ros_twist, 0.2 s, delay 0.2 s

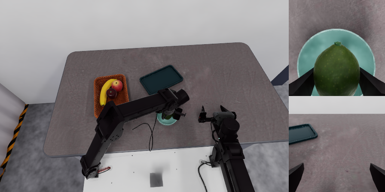R 237 -318 124, 96 -6 -26, -6 -100 1, 92. L 247 -94 82, 26 -11 -96, -45 -89 -2, 55. Camera -130 49 862, 54 -3 -84, -8 -100 -2

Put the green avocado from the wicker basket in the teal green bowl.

right_twist: {linear: {x: 0.000, y: 0.000, z: 0.000}, angular: {x: 0.00, y: 0.00, z: 0.00}}
right_gripper: {position: 0.092}
left_twist: {linear: {x: 0.003, y: 0.006, z: -0.043}, angular: {x: 0.00, y: 0.00, z: 0.00}}
left_gripper: {position: 0.016}
